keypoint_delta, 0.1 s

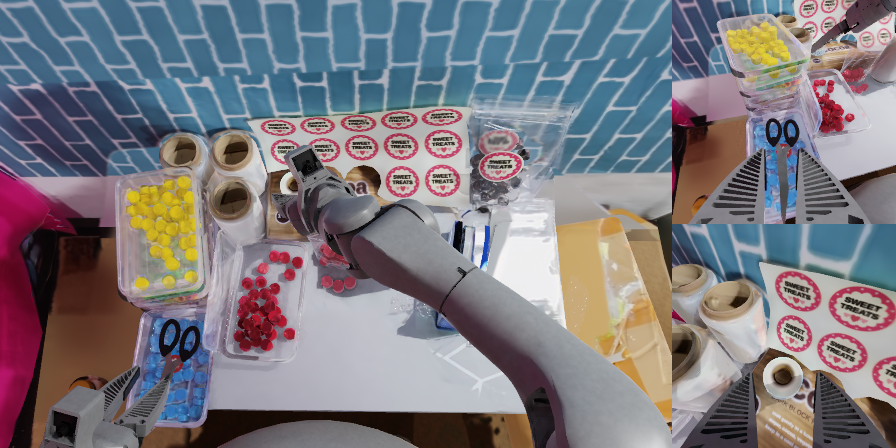R -102 883 410, -31 78 55, 86 -1 50, 79. L -313 841 81, 15 76 63, 97 1 -24, 41. Base. Camera 954, -4 93 36, 100 4 0

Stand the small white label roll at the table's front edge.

R499504502495499497503499502 L500495499504499499495499501 B500500500
